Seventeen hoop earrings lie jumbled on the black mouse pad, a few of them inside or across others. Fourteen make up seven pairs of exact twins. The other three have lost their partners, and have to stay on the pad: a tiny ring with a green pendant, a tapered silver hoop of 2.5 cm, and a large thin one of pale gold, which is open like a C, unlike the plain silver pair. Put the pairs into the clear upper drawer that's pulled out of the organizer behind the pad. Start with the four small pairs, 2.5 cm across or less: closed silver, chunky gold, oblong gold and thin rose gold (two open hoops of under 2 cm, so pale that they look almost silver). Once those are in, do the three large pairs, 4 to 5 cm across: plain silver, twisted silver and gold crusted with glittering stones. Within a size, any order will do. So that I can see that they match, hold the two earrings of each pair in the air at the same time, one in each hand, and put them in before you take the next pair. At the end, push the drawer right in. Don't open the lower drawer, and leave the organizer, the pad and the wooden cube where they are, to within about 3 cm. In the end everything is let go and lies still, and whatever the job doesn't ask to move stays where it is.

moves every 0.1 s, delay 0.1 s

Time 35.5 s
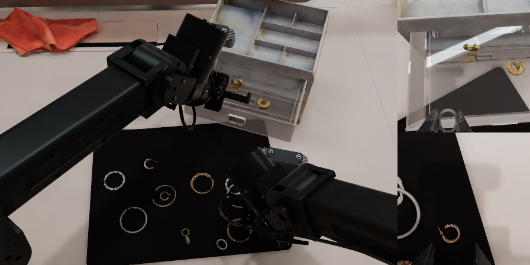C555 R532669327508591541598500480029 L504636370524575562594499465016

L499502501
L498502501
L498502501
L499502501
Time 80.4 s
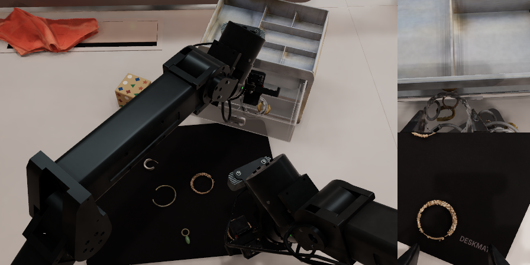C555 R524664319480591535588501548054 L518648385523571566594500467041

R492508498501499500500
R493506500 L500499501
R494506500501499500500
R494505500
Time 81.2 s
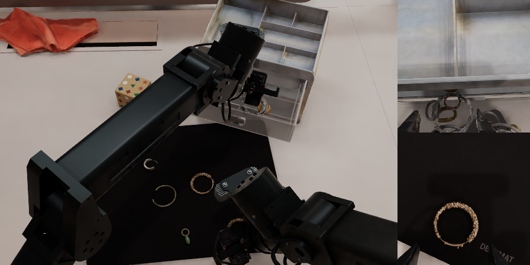C555 R519667316478591535586501551054 L518648385522571567595501468047

R500501503
R500502502
R500502502
R500501502
hold
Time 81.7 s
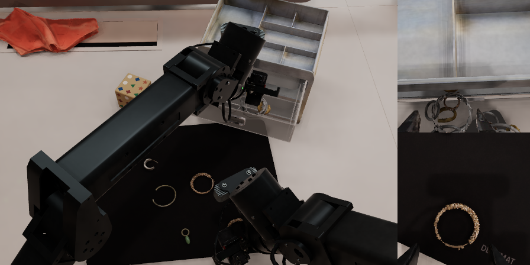C555 R519667316478591536586501551054 L518648385522571567595500468047

hold
hold
R498509506
R496517511
R497518509
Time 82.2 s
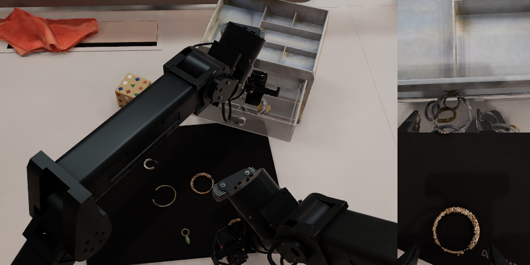C555 R519670318479591536587501550054 L518648385522571567595500468047

R498514504
R499508500 L492489494
R501507498 L485477489
R502507496 L485471490
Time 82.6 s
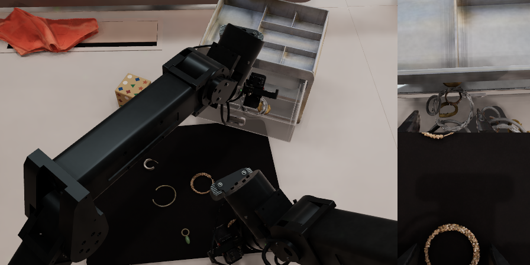C555 R518673320478590538587501549054 L517648383521572566595501468047

R503508494497499499489 L481473491501500498500
R504508493497499499489 L475484488498500500500
R503507493496499499487 L470490486497500501506
R503507493496499498493 L470489485497501500506
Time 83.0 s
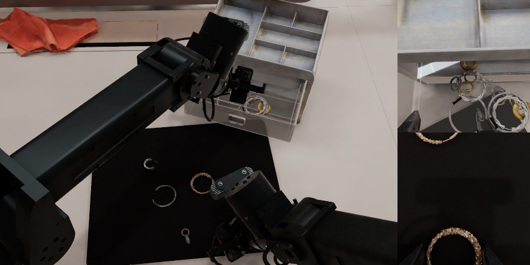C555 R518673321477589540587500549044 L509639378521572566595500469048

R503503493496499498494 L469491484497501500500
R502500494496499498495 L470494484497501501500
R503488494496499498495 L470497483496501501500
R502476495497499499505 L470499483496501501500
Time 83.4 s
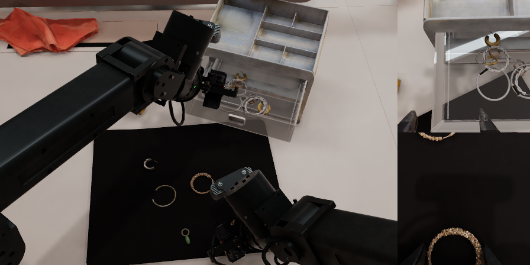C555 R518673320479590538587500549043 L497636372520575563595500470052

R500465498 L471501482496501501500
R500462498 L472502483496501501500
R502474496 L482502488
R510479503498502499500 L484504487497501501500
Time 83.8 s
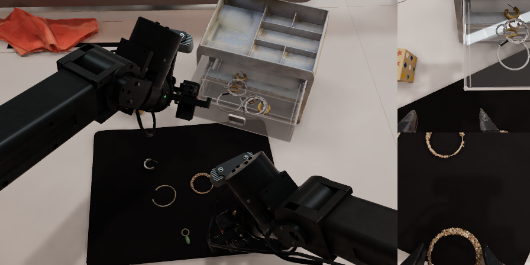C555 R518661320478590537587500549043 L486636366518578560596500471052

R517477511497505499500 L481506483497501501500
R516478512498506500500 L483505484497501501500
R516480513498506500500 L483508483497501500500
R518481516497507499500 L483514478496501501500
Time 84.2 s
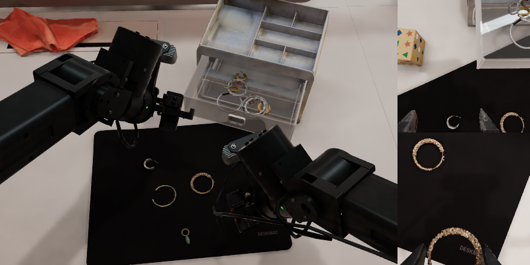C555 R522653325482591537590500543043 L479638360517580557596500471052

R520480522498509500500 L489520473495501501500
R520482521497509499500 L498522474495500501500
R518483522497509499500 L509524477495500500500
R516484524497509500500 L516525479495499501500
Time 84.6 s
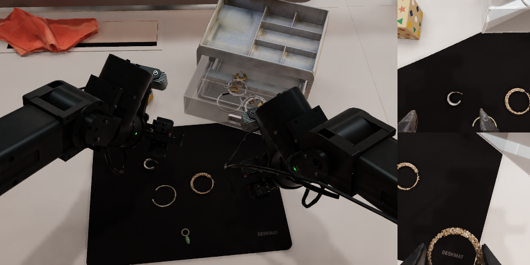C555 R529645334487592538595500532043 L477645351516584553596500471052

R514485525497510500500 L520524483496499501500
R512486526497510500500 L522525485496499501500
R509487528498510500500 L524526486495499501500
R508489530498511500500 L525525487495498501500
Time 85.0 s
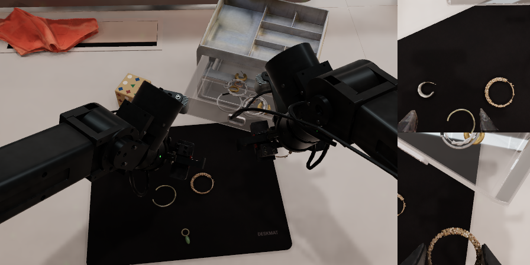C555 R533639346491592537598501520043 L485653345515586549596499471052

R506494517498507499500 L515515493497499501500
R504496515498506499500 L512512495497499501500
R501496517498506500500 L513513496498499501500
R501496519499506500500 L514516492497499502500
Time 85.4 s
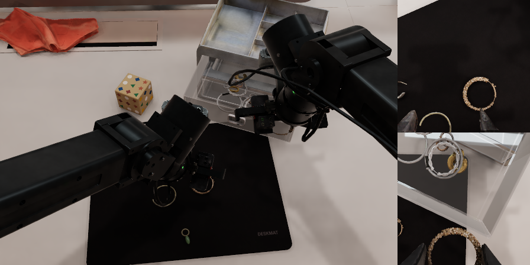C555 R534637355495593537599501511043 L493658342515588546596499472052

R503498510498505500500 L509512494497499502500
R502499508499504500500 L505509497
R501499508499503500500 L504510497
R500500509499503500500 L504511496
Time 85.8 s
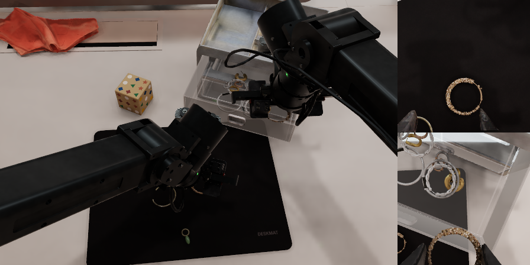C555 R533637360497593536600501505043 L497662341514588545596499473052

R501500507499503499500 L505509496498500501500
R501500506499503499500 L504508498
R502499506 L503508498
R502499506499503500500 L503509497
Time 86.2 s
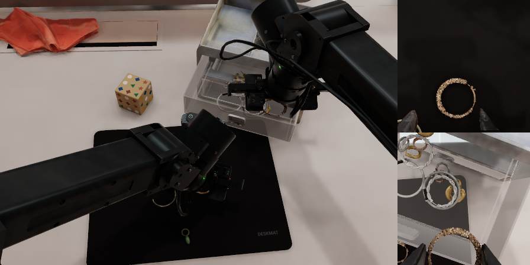C555 R532637364498593536600501502043 L499665340513589544596499473052

R502499505 L503507497498500501500
R502499502 L502505498
R502499500 L499504498
R502498499 L497504497
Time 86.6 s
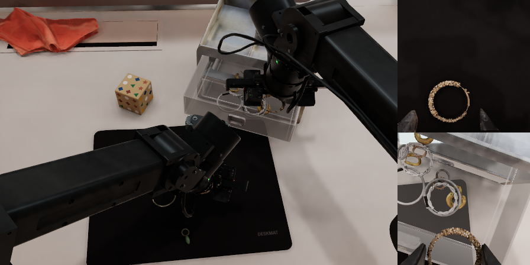C555 R532638366499594535600501500043 L501666341514589543596499473052

R503499499 L497504497
R503499499 L497504497
R502499499 L497504497
R502499499 L498503498
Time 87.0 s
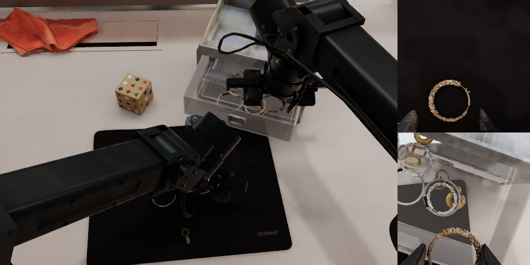C555 R532638366499594535600501500043 L501666340513589543596499473052

L499502498
L499502499
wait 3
L501509505
L503518510
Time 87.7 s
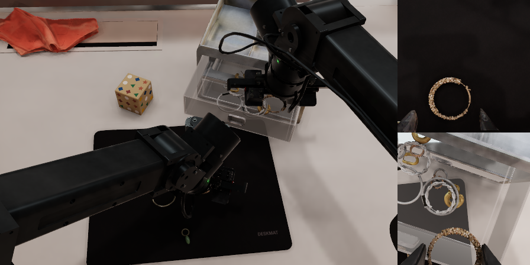C555 R533638365499594535600501500043 L501667340513590542596499473052

L503519508
L503512505
L503506502
L502505500
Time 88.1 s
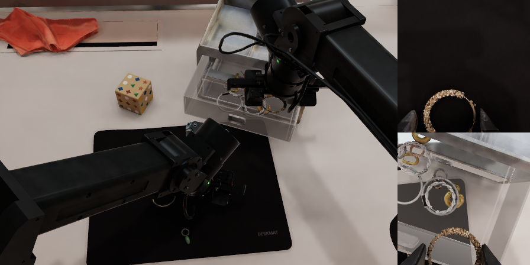C555 R533638365499594535600501500043 L501673342512590541596499473052

L501503500501500500489
L500503499500500500489
L501502498500501500488
L501502499499501500493
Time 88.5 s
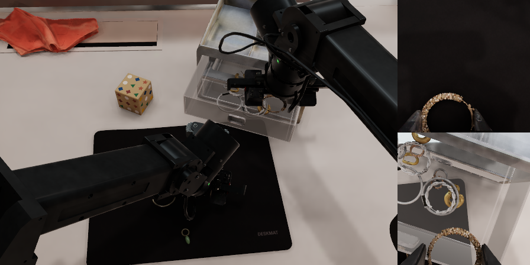C555 R533638365499594535600501500043 L501674342512590543596500474043

L501498499499501500494
L501495499499501500494
L501483499499501500494
L501472500500500500504
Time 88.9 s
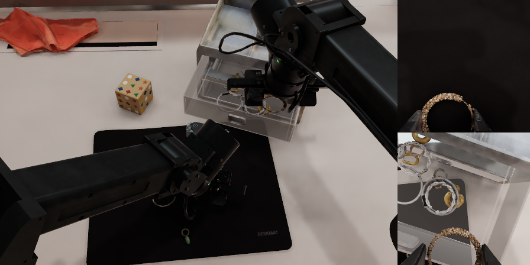C555 R533638365499594535600501500043 L501673342512590541596500473042

L500460500
L499454499
L499469499
L499487498
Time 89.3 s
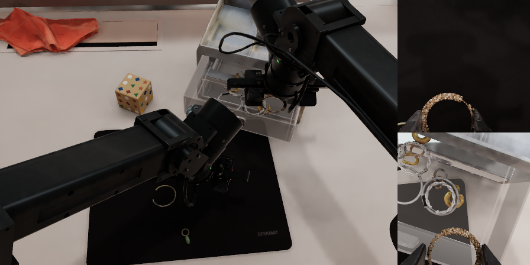C555 R533638365499594535600501500043 L501660343513590542596499473042

L498498498
L499498499
L500497500
L500497500
L500497500
L500497501
L500498501
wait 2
R497507510500502500500
R494514521500504500500
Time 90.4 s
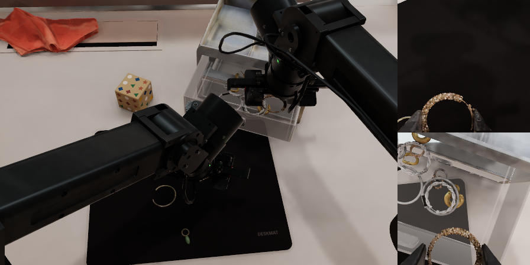C555 R532637366499594535600501499043 L501659342512590542596500473042

R494522525499505500500
R495525522498505500500
R497521517499504500500
R498519512499503500500
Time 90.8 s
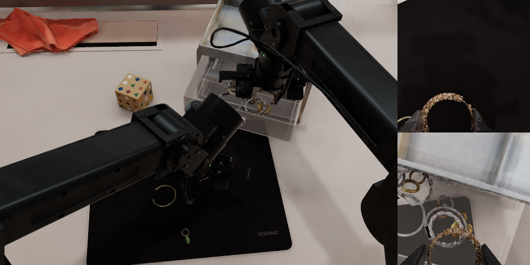C555 R530644374501594535600501494043 L501659342512590542596500473042

R499516509
R498513508
R499509505500501500514
R499507503500501500509
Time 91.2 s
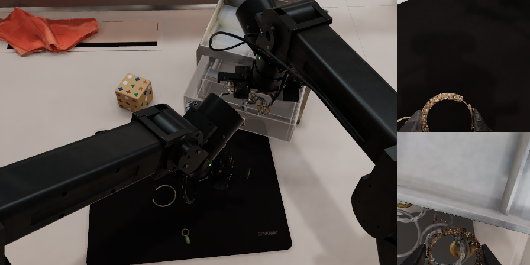C555 R530648377502594534600501492045 L501659342512590542596500473042

R502493497501499500490 L490480503503501499500
R504481493501498500484 L481460507506501498500
R509477488502497500492 L482454512507501498500
R514478486502496500500 L488463514506501499500
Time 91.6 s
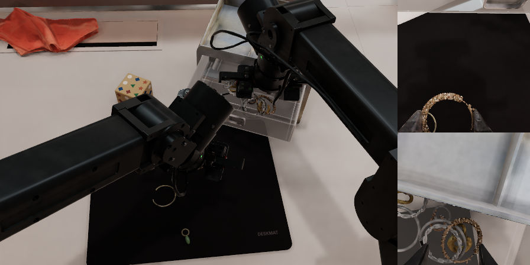C555 R531645375502594535600501493038 L498648344515587547596498473042

R515482486501496500500 L493470512504502500500
R516485486502496500500 L501472516505502500500
R518488484502495500500 L509473522506502499500
R513491489502496501500 L509485519504502500500
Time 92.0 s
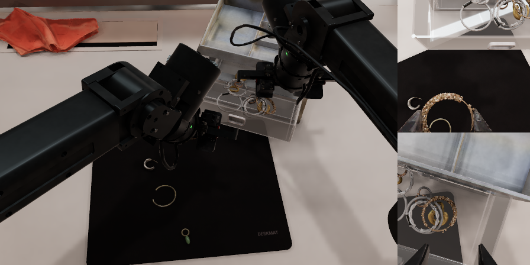C555 R538638370501593537600500497037 L497634350517583554596498472042

R515491489502495501500 L512496518502502501500
R520492484502494500500 L518498522503501500500
R524491480502494500500 L523501527505501499500
R525491481503494501500 L523505528505501499500
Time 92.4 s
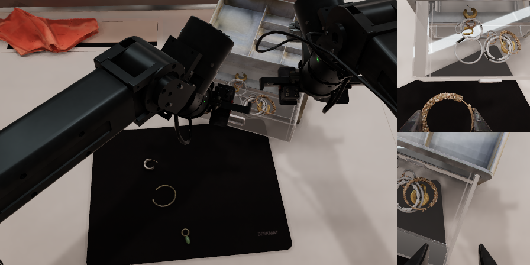C555 R546633364499592539600500502037 L502630359519579558596498471042

R523494481503493501500 L523510529506502499500
R523496480503493501500 L523513530506502499500
R522497478503493501500 L522516530506502498500
R521498477503493501500 L519519529505501498500
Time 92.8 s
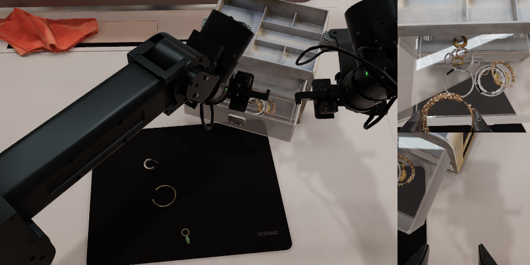C555 R557630355496591542600500508037 L511633369521575563595499469042

R519500475503492500500 L516521528505501499500
R517502474503492500500 L514521527504501499500
R510506472502493501500 L511519523503501499500
R504508471502493501500 L509518519
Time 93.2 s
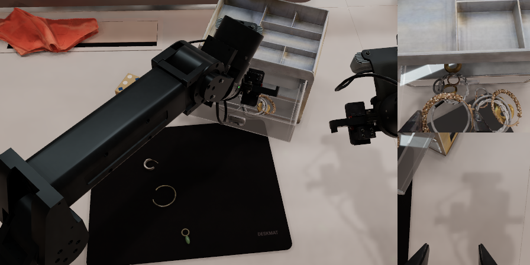C555 R566630344494589545599499515037 L516641379523571566595500468042

R493512471502493502500 L507515515
R486513473503494502500 L506515512
R479515477503494502500 L504511507499501500514
R474516480502495502500 L502509502499501500508
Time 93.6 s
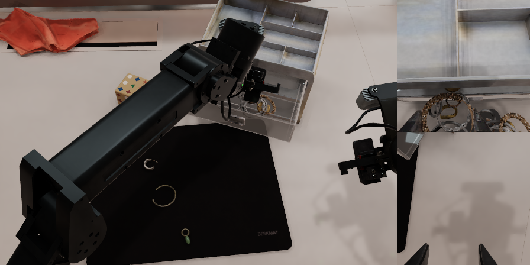C555 R565634332490588547598499522037 L518645385523570568595499469044

R482511490501497501500 L498496494
R493505499 L496484488
R499502503 L494470481502503498460
R499502502 L492467476504504498460
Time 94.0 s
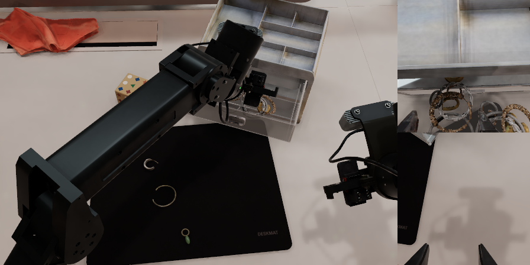C555 R560636327488587548597500526037 L516644381522571566595500468043

R498502502 L496478483503503498464
R498502502 L495486483503503498483
R498502501 L489493477503503499500
R499502500 L487497473504504498500
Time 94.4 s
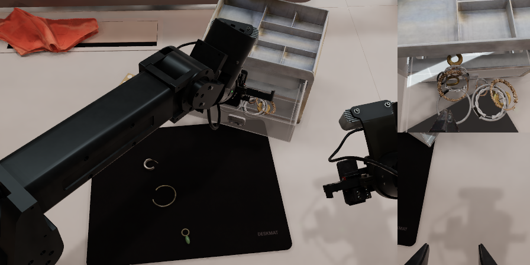C555 R560636328488587548597500526037 L513637373525570567594500465000

L489498473505504497500
L492508479505504497500
L494514485504504497500
L496514490503503498500
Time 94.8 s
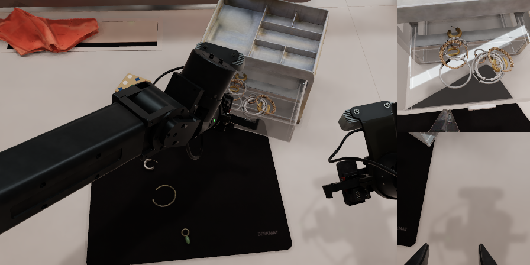C555 R560637328488587548597500526037 L508639362528567569592500462000

L500506495502502498500
L503505498502502498500
L503507499502502498500
L502510500502502498500
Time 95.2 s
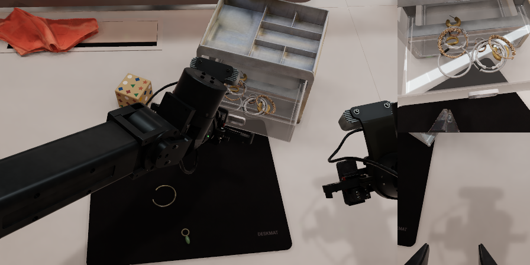C555 R560637328488587548597500526037 L506642360530565570592500461000

L502508500502502498500
L503506500501502499500
L502506501501502499500
L502508500501502499500
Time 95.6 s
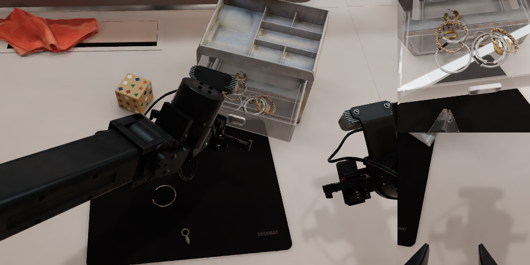C555 R560637328488587548597500526037 L506645359531564571592500460000

L502508500
L502505501
L502503501
L502504500
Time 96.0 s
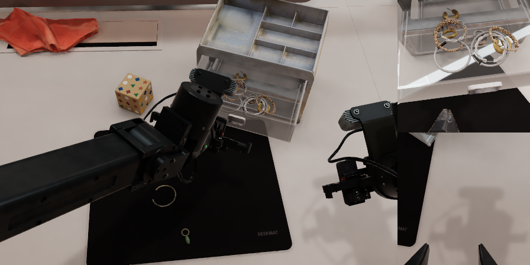C555 R560637328487587548597500526037 L506647359531563571591500460000

L502504500
L502504501
L501504500
L501503500
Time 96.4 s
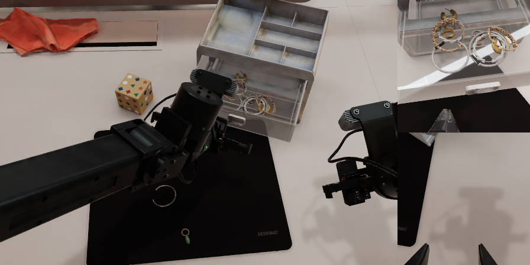C555 R560637328487587548597500526037 L507647359532563571591500459000

hold
hold
hold
hold
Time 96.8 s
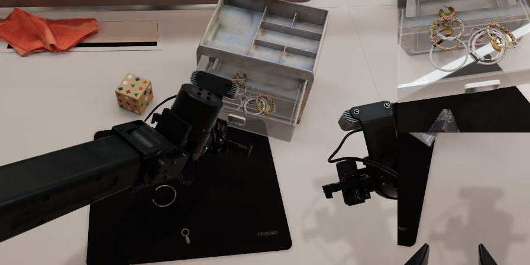C555 R560637328487587548597500526037 L507648359532563570591500458000

L503499508
L505498515501501499500
L507499521
L509499524
L510499527
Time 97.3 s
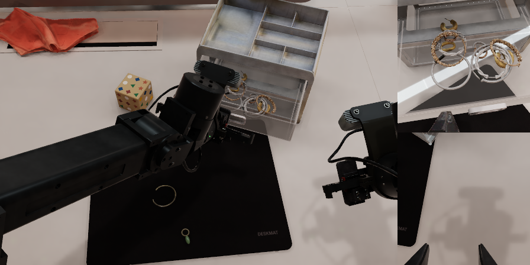C555 R560637328487587548597500526037 L509647366533562571591499458000

L510499528
L510498528
L510498528
L510499527
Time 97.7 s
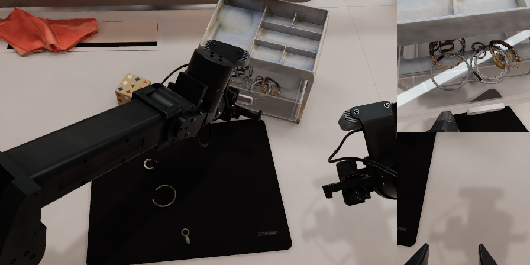C555 R560637328487587548597500526037 L513647377534562571591499458000

L509499525
L507499520
L505500516
L504500512
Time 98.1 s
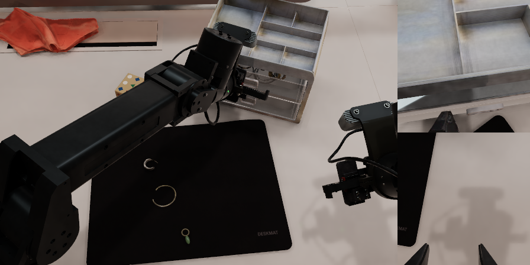C555 R560637328487587548597500526037 L517647387534562571591499458000

L503500509
L501500504
L500499502
L496497493
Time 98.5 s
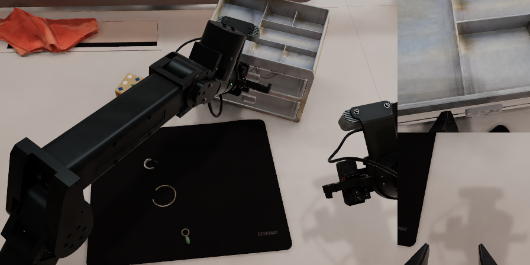C555 R560637328487587548597500526037 L518647390534563570590499457000

L493497485
L491485478501500500525
L492471475503499498525
L493463477503499498540
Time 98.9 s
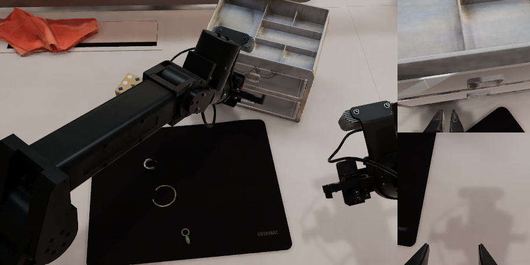C555 R560637328487587548597500526037 L515647384533565569590500457015

L493463480502499499527
L493477488501499500515
L495491494
L497500498
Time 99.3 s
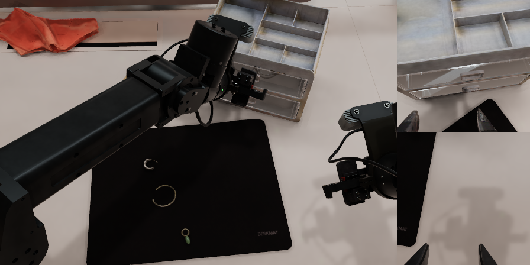C555 R560637328487587548597500526037 L514636378534562571590500457049

L498500498
L498500498
L498499498
L499499499
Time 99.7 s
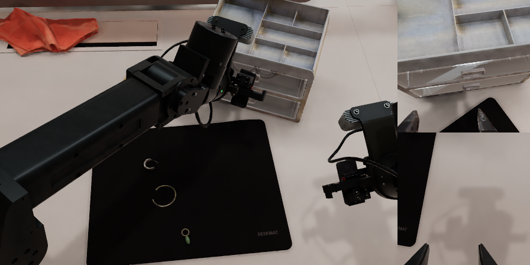C555 R560637328487587548597500526037 L513637378533562571590500457049

L499498499
L500497499
L500498500
hold
